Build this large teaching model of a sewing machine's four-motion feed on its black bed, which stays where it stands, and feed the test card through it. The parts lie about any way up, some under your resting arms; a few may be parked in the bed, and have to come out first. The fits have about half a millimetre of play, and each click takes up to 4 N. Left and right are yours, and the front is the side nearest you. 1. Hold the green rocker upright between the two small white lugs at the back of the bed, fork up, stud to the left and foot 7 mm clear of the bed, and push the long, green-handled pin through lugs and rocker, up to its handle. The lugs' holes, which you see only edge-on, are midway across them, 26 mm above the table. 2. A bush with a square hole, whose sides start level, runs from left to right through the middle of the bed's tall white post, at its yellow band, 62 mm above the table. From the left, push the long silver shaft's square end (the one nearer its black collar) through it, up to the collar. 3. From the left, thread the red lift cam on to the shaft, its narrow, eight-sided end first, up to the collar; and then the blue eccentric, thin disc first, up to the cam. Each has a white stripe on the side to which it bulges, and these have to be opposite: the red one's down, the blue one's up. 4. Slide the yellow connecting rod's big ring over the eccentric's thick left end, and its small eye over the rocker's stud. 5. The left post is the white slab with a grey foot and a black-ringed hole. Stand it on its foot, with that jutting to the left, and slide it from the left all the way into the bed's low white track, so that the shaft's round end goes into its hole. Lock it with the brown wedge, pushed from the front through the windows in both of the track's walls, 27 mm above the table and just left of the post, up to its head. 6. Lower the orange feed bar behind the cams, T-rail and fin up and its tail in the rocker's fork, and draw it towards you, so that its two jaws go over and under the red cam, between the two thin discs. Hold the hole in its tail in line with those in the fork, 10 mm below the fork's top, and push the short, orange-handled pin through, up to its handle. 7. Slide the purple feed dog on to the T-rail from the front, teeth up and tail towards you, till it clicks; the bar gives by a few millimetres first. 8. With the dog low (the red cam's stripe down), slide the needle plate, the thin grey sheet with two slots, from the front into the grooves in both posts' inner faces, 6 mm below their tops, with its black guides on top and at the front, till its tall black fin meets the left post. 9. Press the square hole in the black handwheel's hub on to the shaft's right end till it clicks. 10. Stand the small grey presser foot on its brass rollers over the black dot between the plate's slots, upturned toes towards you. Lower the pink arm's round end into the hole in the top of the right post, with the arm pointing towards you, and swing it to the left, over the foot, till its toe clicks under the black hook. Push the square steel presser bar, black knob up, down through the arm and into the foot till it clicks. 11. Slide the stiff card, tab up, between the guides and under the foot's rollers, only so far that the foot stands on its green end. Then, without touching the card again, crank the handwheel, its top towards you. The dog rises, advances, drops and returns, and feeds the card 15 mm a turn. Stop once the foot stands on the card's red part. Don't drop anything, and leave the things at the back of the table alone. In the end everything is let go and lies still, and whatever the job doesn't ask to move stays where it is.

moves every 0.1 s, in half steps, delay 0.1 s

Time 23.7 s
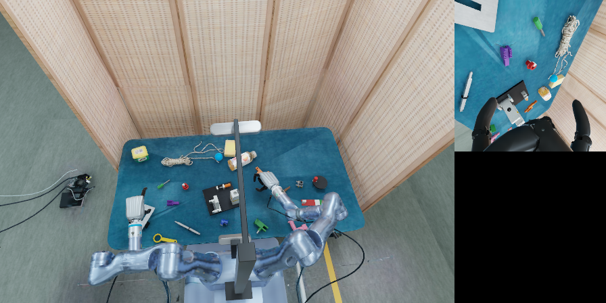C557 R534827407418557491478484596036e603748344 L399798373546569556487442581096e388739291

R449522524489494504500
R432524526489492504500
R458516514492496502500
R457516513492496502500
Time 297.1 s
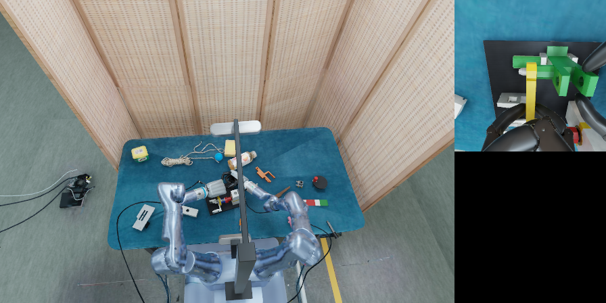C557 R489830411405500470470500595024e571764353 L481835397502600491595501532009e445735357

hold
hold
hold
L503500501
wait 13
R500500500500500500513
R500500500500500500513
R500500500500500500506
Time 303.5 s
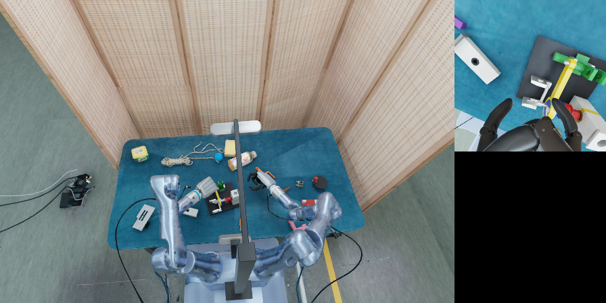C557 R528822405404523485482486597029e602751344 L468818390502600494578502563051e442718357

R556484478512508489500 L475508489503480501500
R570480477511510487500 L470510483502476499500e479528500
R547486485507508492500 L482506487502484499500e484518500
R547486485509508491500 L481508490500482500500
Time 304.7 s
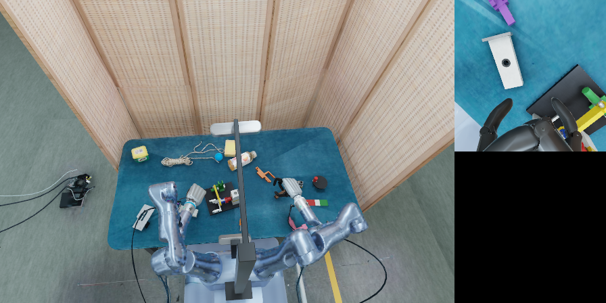C557 R559813394411545506491468594029e617741329 L454823383501600498547501588051e438733356

R555482479512508489500 L477530479503478501500
R569480476513510486500 L475538471501476502500
R543486483507506492500 L485524481500484500500
R545488482509506491500 L489534483502488499500
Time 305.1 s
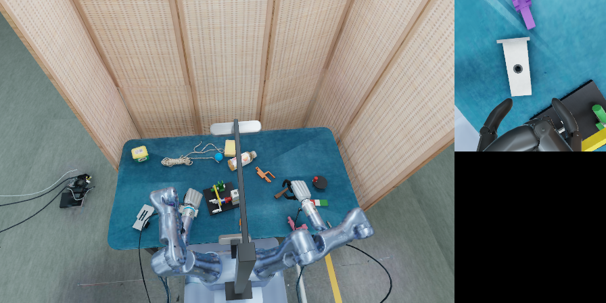C557 R570809390415551515493461592029e620739323 L449829379500600499533501594051e437744353

R555484479512506489500 L488552482503488501500
R565484477511508487500 L490564474500488500500
R543488483509506491500 L496544484500492500500e488544479
R535490485507506492500 L498518492e487518489
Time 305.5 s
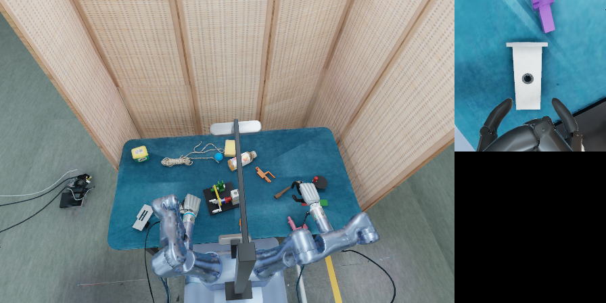C557 R580806387420555523494455589029e622738318 L446838376499600500527500596051e436752350

R533490486508504493500 L503504498
R534490488506504494500
R528494489504504495500
R522494490504502495500
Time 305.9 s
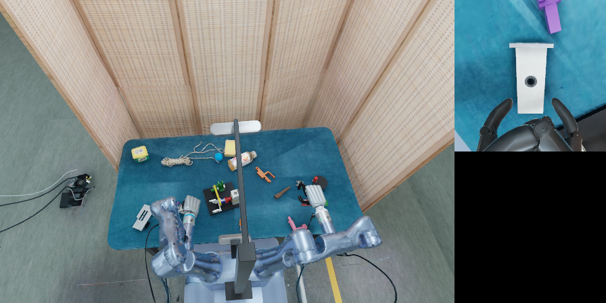C557 R586804384423557528495451587029e623737315 L446839376500600500526500597051e435754349

R517496493503502496500
R513496495503502496500
R513498495
R515498494503502496500
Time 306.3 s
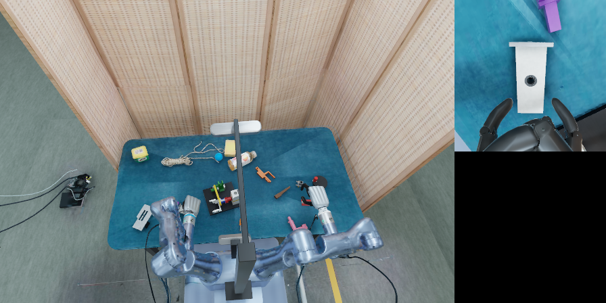C557 R589803383425559530495449586029e623737313 L446839376500600500526500597051e435755349

R515496494
R509498495
R505500497
hold
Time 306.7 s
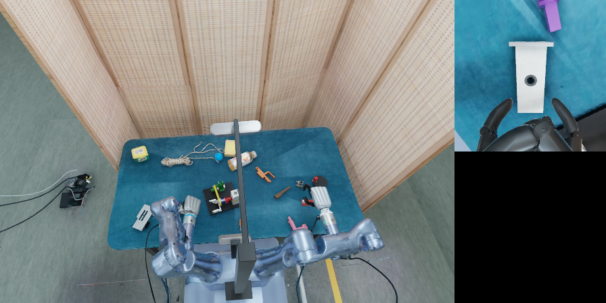C557 R592802382426559532495449586029e624736313 L447840375500600500526500597051e435755349

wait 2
L500506500
L498512501
L499516498
L501516497
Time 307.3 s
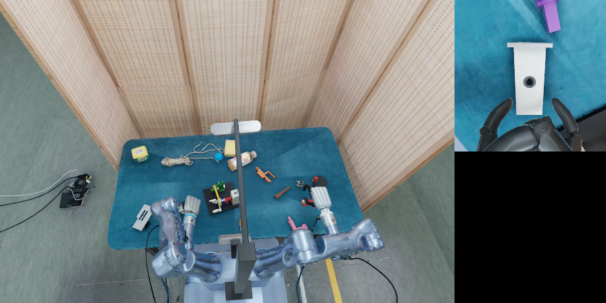C557 R592803382426559531495449586029e624736312 L446841376500600501526499597051e435755349

L501514497
L499514498
L499516498
L501516497
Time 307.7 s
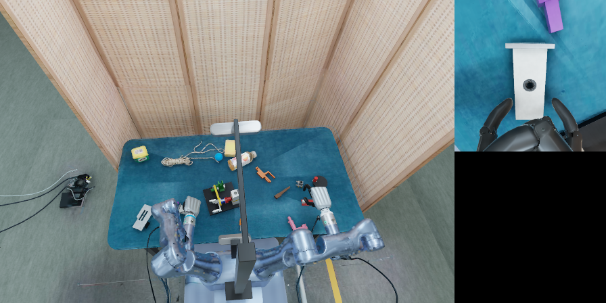C557 R592803382426559531495449586029e624736312 L446844376500600501526499597051e435757348

L501516497
L499518498
L499518498
L501512497
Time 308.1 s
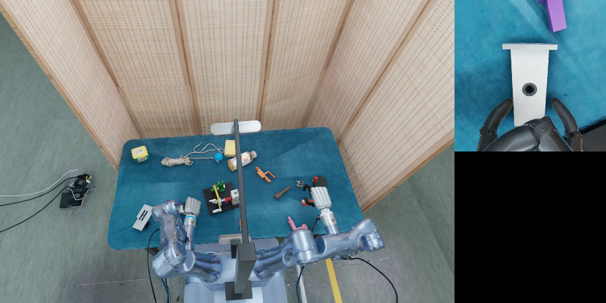C557 R592803382426559531495449586029e624736312 L446847376500600501526499597051e436759347

L501506497
Le489500497
Le489500497
hold
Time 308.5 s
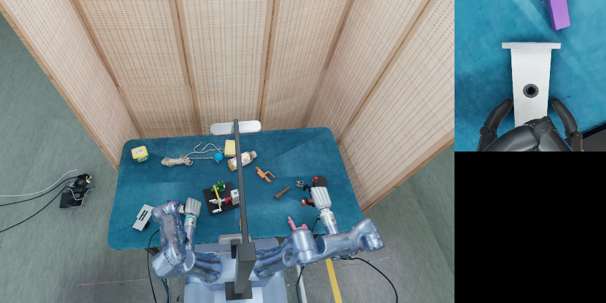C557 R592803382426559531495449586029e624736312 L447847375500600501526500597051e435760346

hold
hold
L498500501500500500460
L500500500500500500460
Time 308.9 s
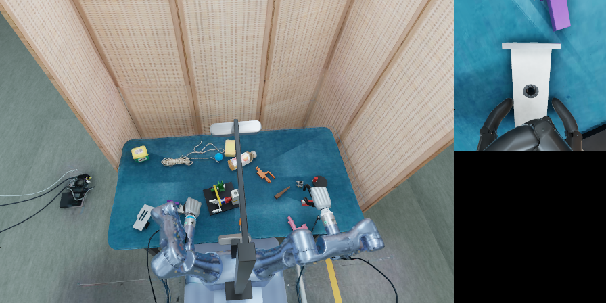C557 R592803382426559531495449586029e624736312 L446847376500600501526500597045e435760346

L500500500500500500466
L500500500500500500465
L500500500500500500465
hold
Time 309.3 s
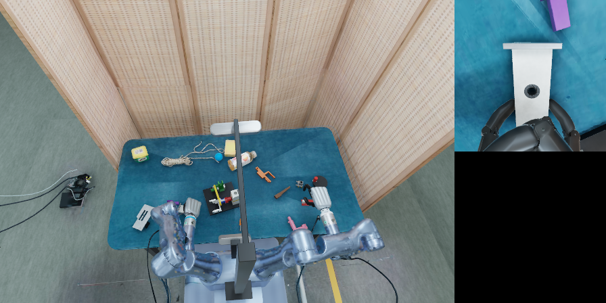C557 R592803382426559531495449586029e624736312 L446847376500600501526500597040e434759346

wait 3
L500478500
L500454500
L501430506502498495490
L501422506502496487490
L507444508503494476490
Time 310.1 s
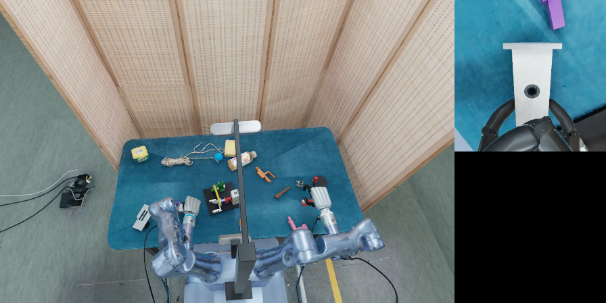C557 R592803382426559531495449586029e624736312 L447838375503600499525500597040e432754349

L511470508503490469490
L513486502501490465490
L514490501500490463490e453492481
L511490503501490465490e452494479
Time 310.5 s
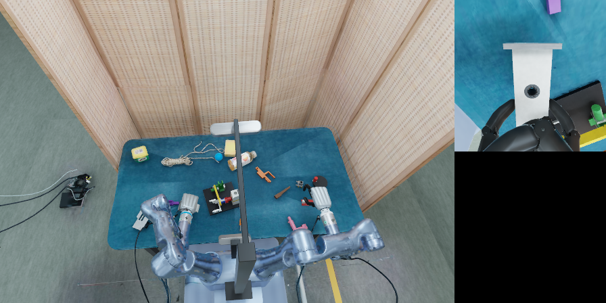C557 R592803382426559531495449586029e624736312 L450832376526596502518493598040e426749348

L512490505502488462490
L514490504503490464490
L514490504501490465490
L514490504501490465490
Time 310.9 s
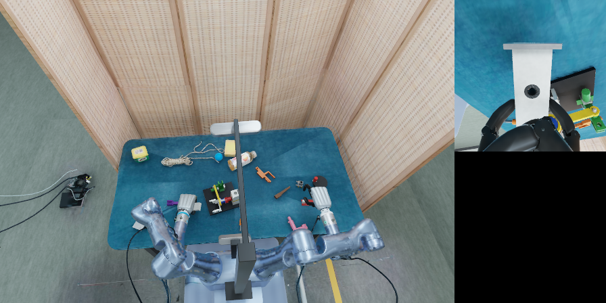C557 R592803382426559531495449586029e624736312 L453830376551586505508489599040e418748344

L512490505503490464490
L514492504503490464490
L514492504501490465490
L515490503501490465490
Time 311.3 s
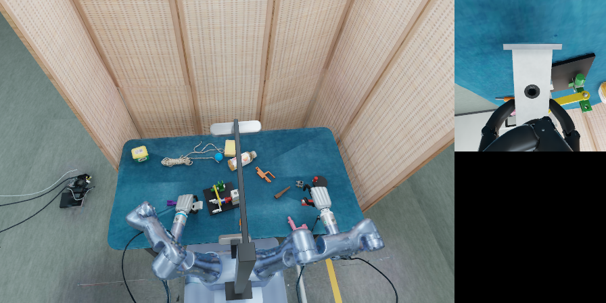C557 R592803382426559531495449586029e624736312 L456828377574567511496488599040e412750339

L513490502501490465490
L514492501502490462490
L517492502502490462490
L517492502501490465490
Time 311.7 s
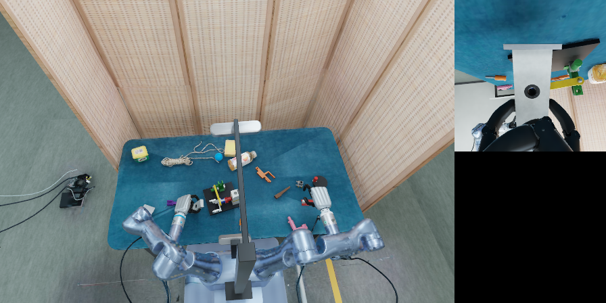C557 R592803382426559531495449586029e624736312 L458826378586547518486489598040e410752335

L517492502501490465490
L519492501502490462490
L519492501502490462490
L519494501500490463490
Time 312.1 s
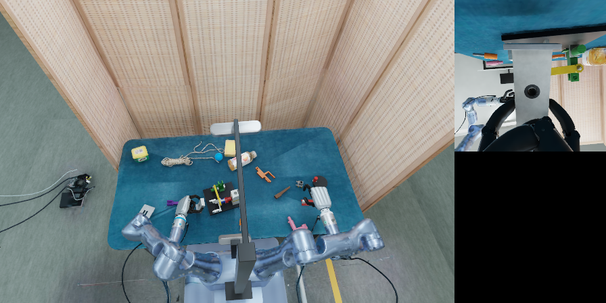C557 R592803382426559531495449586029e624736312 L461824378594523525476494597040e408757331

L520494503500490463490
L520502503501494477490e504528477
L517508502502498492490e505520484
L515508503
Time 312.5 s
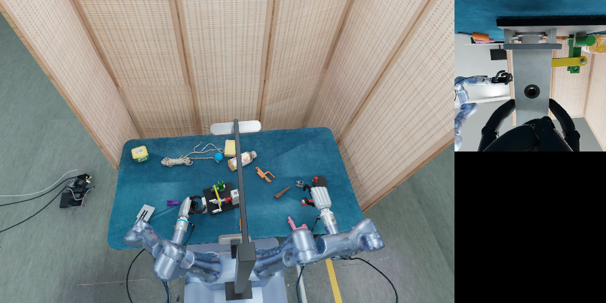C557 R592803382426559531495449586029e624736312 L465824379595504530470499595040e409762326

L514508504500500496490
L514508504
L514508504500498496490
L511506503
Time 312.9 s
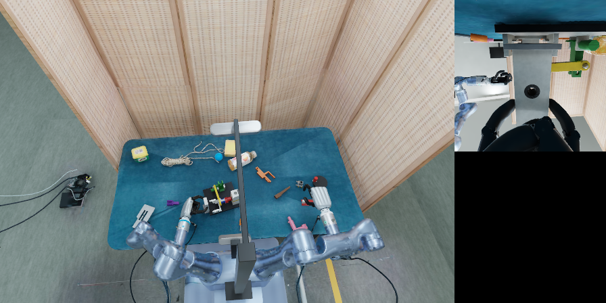C557 R592803382426559531495449586029e624736312 L467826379595502531469499595040e411765326

L505504502
hold
hold
hold
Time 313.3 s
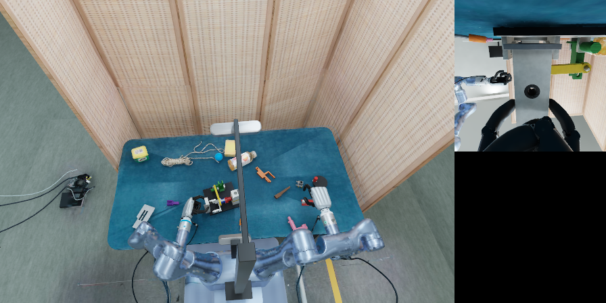C557 R592803382426559531495449586029e624736312 L468827380595501531469499595040e411766325

L504502500
L507506501499500498490
L505504502
hold
hold
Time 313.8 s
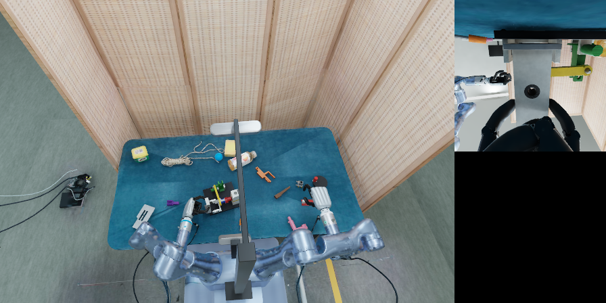C557 R592803382426559531495449586029e624736312 L469828380595501531469500595040e412767325

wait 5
L500504500
L500508500
L501506497
L501504497
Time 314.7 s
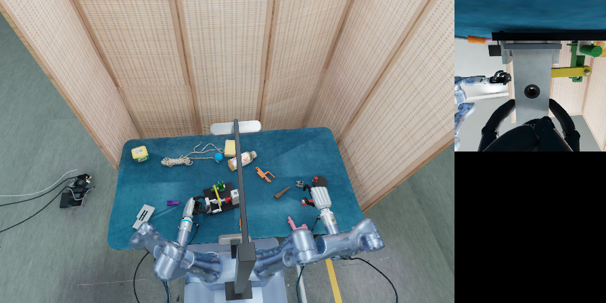C557 R592803382426559531495449586029e624736312 L469828380595500531469500595040e412767325

hold
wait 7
L500502500
hold
hold
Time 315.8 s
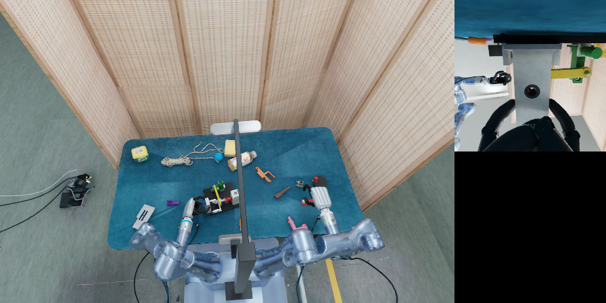C557 R592803382426559531495449586029e624736312 L469829380595500531469500595040e413767325

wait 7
L502500499
hold
hold
hold
hold
L503500501
L505500502
L506500503
L506500503
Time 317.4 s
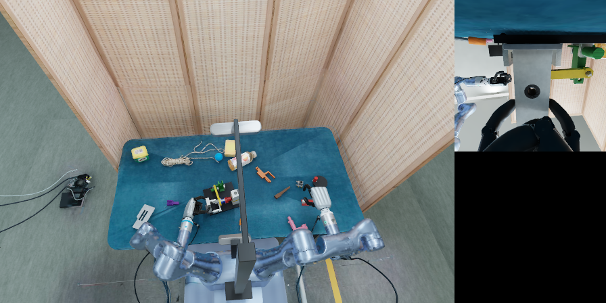C557 R592803382426559531495449586029e624736312 L470829380595500531469500595040e413768325

L507500505
L509500504
L508500502
L508500502
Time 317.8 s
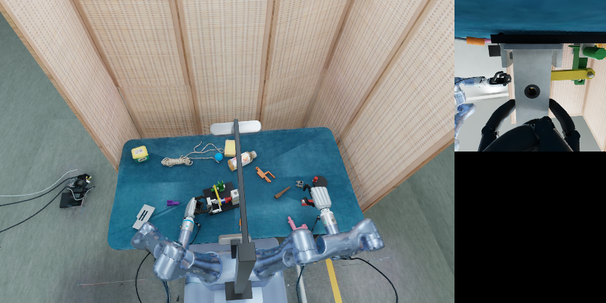C557 R592803382426559531495449586029e624736312 L471829380595500531469500595040e414768326

L506500503
L506500503
L504500503
hold
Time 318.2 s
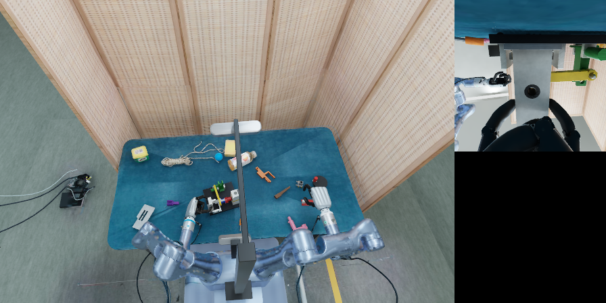C557 R592803382426559531495449586030e624736312 L472829381595500531469500595040e414768326

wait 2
L504500503
L506500503
L509500504
L508500502
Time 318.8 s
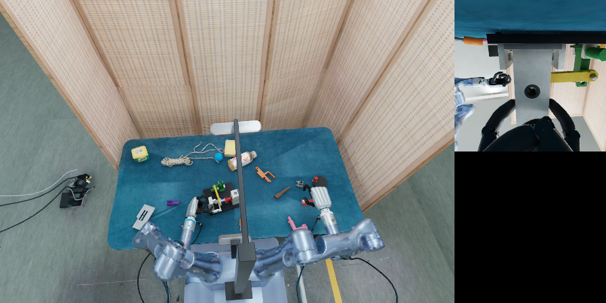C557 R592803382426559531495449586030e624736312 L473829381595500531469500595040e415769326

L508500502
L508500502
L509500504
L509500504
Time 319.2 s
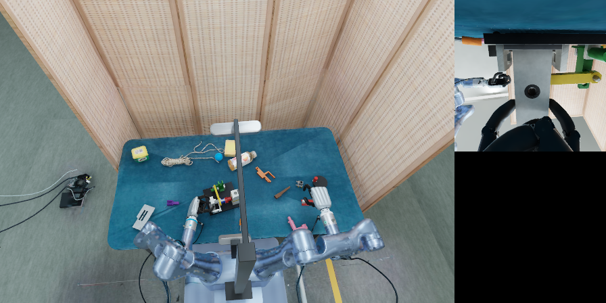C557 R592803382426559531495449586030e624736312 L475829382595500531469500595040e416769327

L505500502
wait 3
L503500501
L505500502
L506500503
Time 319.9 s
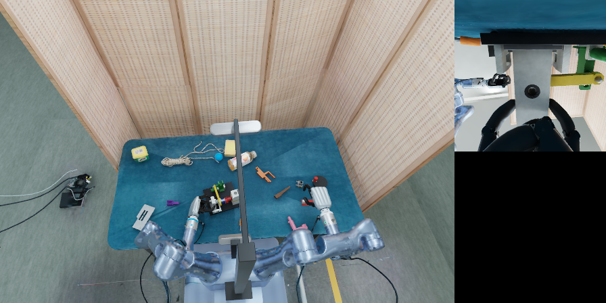C557 R592803382426559531495449586030e624736312 L476829382595500531469500595040e417769327

L506500503
L508500502
L509500504
L509500504
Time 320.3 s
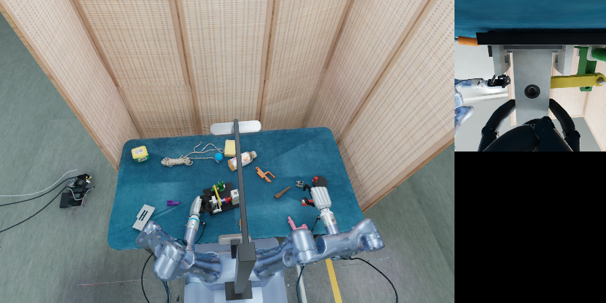C557 R592803382426559531495449586030e624736312 L478829382595500531469500595040e418770327

L508500502
L506500503
L506500503
L505500502
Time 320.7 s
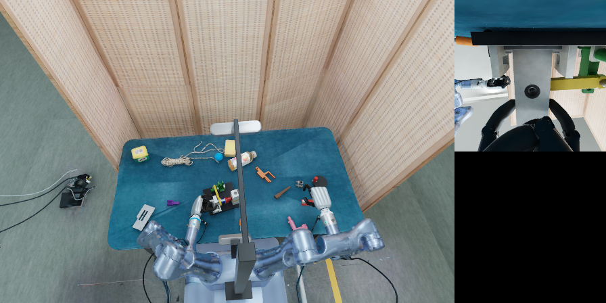C557 R592803382426559531495449586030e624736312 L479829383595500531469500595040e419770328

hold
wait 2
L501500502
L504500503
L504500503
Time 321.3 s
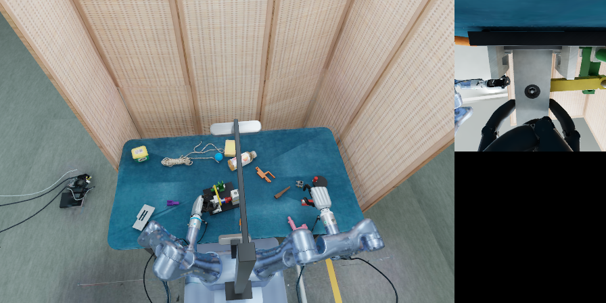C557 R592803382426559531495449586030e624736312 L480829383595500531469500595040e419771328

L504500503
L504500503
L500500500
hold
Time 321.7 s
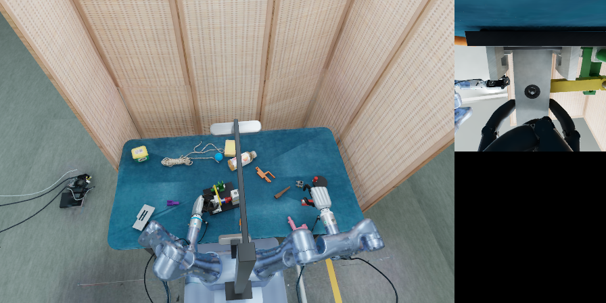C557 R592803382426559531495449586030e624736312 L480829383595500531469500595040e419771328

L499498498
hold
L500498500
L503498501
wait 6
L500498500
hold
hold
hold
hold
hold
L500498500500500500523
L500498500500500500523
L500498500500500500518
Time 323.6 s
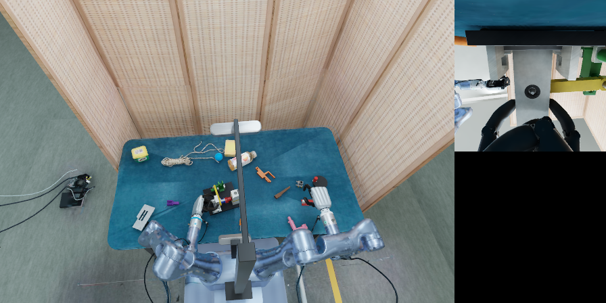C557 R592803382426559531495449586030e624736312 L481829383595500531469500595044e419771328

L494502501500498500506
L494502501
L494504501
L494504501
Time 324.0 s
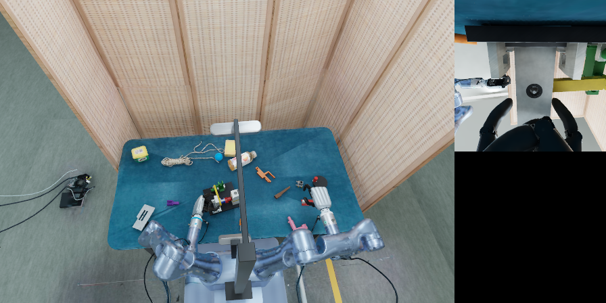C557 R592803382426559531495449586030e624736312 L481828383595500531469501595051e419771328

L494502501
L494502501
L494502501
L494502501
L494502501
L492504502
L492504502
L494504501
L494504501
L494504501
L494504501
L494502501
L496502500
L496502500
L494504501
L494504501
L496502500
L496502500
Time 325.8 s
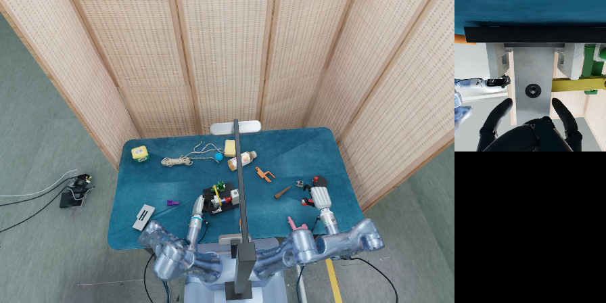C557 R592803382426559531495449586030e624736313 L481828383595500531469500595051e419771328

L496502500
L496502500
L496502500
L496502500
L497502502
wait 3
R491524517493492492500 L476500493
R483546535484484484500 L453500485
R486536528486488487500 L459502488
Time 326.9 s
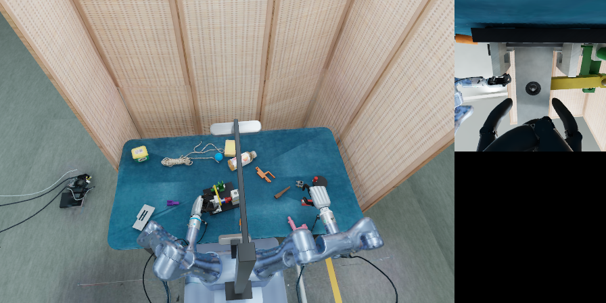C557 R591806384427563527490452587030e623736315 L478828382595500531469501595051e418770327

R489534525487488489500 L455494489502500508500
R486544528485486485500 L441486485504500511500
R484540529486486487500 L439488488504498511500
R487540530486486487500 L442482491507498517500
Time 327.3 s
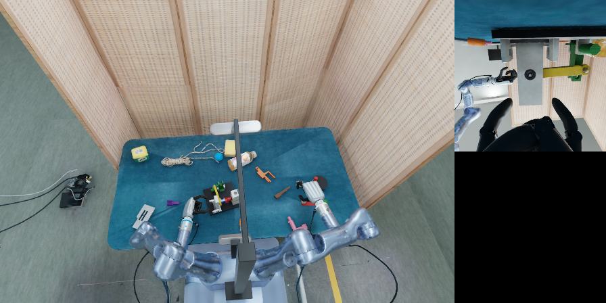C557 R588813390431571513478462590030e621734323 L467827380595505532468498595051e412766326

R486548533482484485500 L439474493508496523500
R484540529486486487500 L445474496507496521500
R483540528486486487500 L447476495507496521500
R483548530483484486500 L441474492507496526500
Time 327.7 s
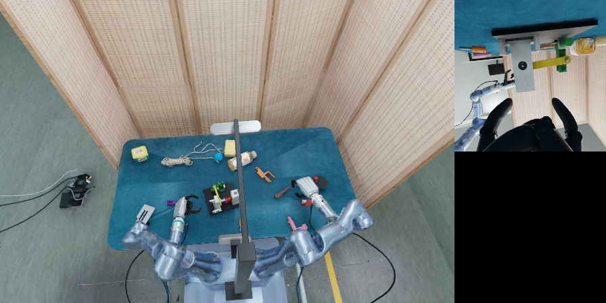C557 R585822396438578499466474590030e617733331 L456823378592517535467488594051e407761324

R483540528486486487500 L446476493507496521500
R482542526486486487500 L447474495507498521500
R483548530482484485500 L440472495507496526500
R481540527486484487500 L445474496507496521500e477476483
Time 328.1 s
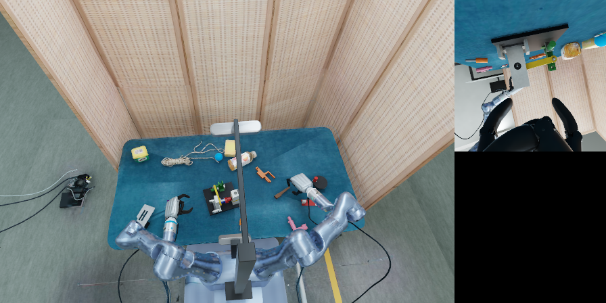C557 R583830403446583484455488589030e612734339 L445818377587531538468478592051e403756323

R476546515490486490500 L449476494507496521500e478478480
R474562507490488490500 L442474494507496526500
R472554504491492491500 L447476495507496521500
R485526502495496496500 L446476493507498521500
